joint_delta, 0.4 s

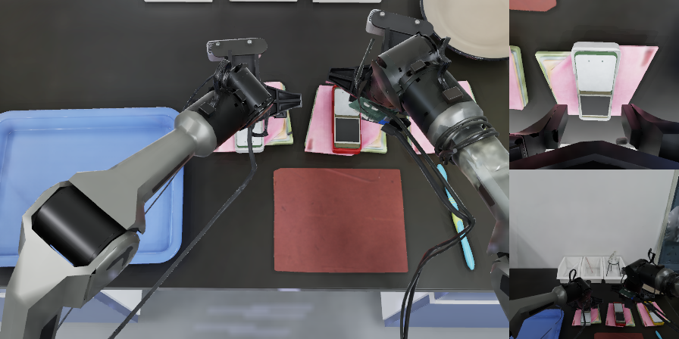R joints 22 104 -84 -14 57 44, 409 -180 143, 38 -8 -92, 27 96 2, 33. L joints -39 127 -100 19 49 -52, 437 15 66, 44 -2 -90, -4 100 -4, 61. Camera 5 -2 854, 38 1 -93, 0 -100 -1

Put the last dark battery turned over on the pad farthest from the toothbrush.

R500498501500500500467 L500510501499496499501
